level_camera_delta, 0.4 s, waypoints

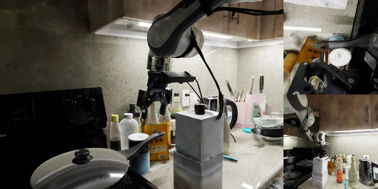R 38 166 644, -12 99 10, -76 -3 -65, 88. Camera 396, 0 13 99, 100 3 0

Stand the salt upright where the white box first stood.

R456572536504505500500
